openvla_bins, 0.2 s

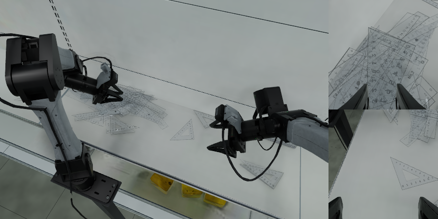R 148 81 689, -80 21 56, 21 -78 60, 78. L -168 -53 850, 82 27 51, 10 81 -58, 29. Camera 725, 0 -58 -82

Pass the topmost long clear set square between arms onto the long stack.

128 128 128 128 128 128 200 136 127 118 127 128 129 66
